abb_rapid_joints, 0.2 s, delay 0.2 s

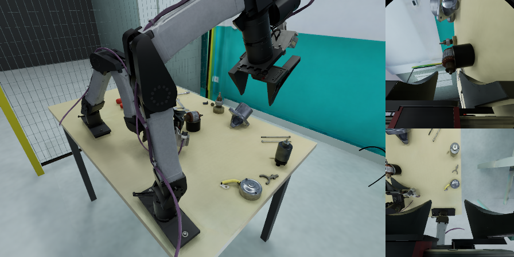R joints -11 85 111 -87 -4 -10, 274 -355 318, 48 -1 -88, 1 -100 2, 87. L joints -68 126 46 64 -64 82, 299 11 74, 99 -5 -12, -11 11 -99, 57. Camera -177 -644 529, 53 66 -53, 78 -63 0
T_ROB_R: MoveAbsJ [-10.7,85.0,110.5,-87.2,-4.3,-10.3], vmax, fine, tool0;
T_ROB_R: g_MoveTo 86.6;
T_ROB_L: MoveAbsJ [-68.3,126.0,46.3,64.1,-64.5,82.0], vmax, fine, tool0;
T_ROB_L: g_MoveTo 56.8;

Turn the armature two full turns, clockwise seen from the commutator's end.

T_ROB_R: g_MoveTo 86.7;
T_ROB_L: MoveAbsJ [-69.8,122.4,42.7,62.1,-64.1,71.4], vmax, fine, tool0;
T_ROB_L: g_MoveTo 56.7;
